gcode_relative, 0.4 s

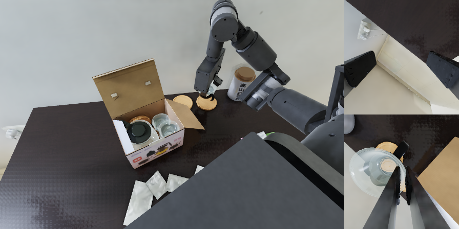R 444 -420 110, 0 0 -100, -45 90 0, 6. L 527 380 180, 22 0 -98, -97 -14 -21, 86. Base. Head -35 55. Camera 137 -47 601, 48 -33 -81, -57 -82 0

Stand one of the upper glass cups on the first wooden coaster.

T1 G91 G1 X-9.8 Y-11.7 Z-45.6 A-2.7 B-1.5 C5.8 S0.0
T2 G91 G1 X0.0 Y0.0 Z0.0 A0.0 B0.0 C0.0 S86.0
M100 (base) 0.1 0.0 -0.1
